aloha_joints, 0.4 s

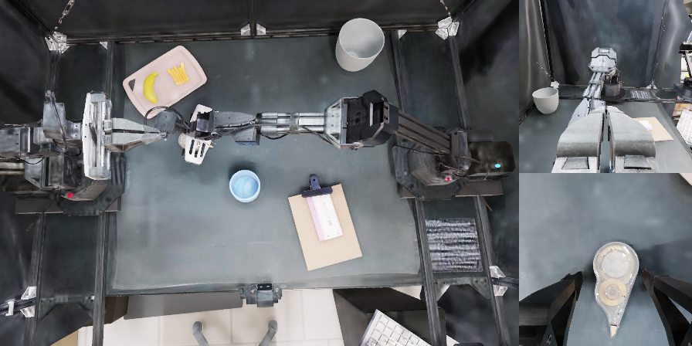R joints -7 53 -39 -4 47 8, 94 191 16, 11 46 -88, 97 -23 0, 61. L joints 4 -63 64 3 -1 -4, 12 192 341, 4 -100 -2, -100 -4 3, 0. Camera -175 12 897, 19 -1 -98, -4 -100 0
[0.065, -1.094, 1.120, 0.060, -0.011, -0.069, 0.00, -0.121, 0.933, -0.685, -0.070, 0.823, 0.132, 0.98]

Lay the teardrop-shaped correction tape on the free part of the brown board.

[0.065, -1.094, 1.120, 0.060, -0.011, -0.069, 0.00, -0.121, 0.933, -0.685, -0.070, 0.823, 0.132, 0.78]
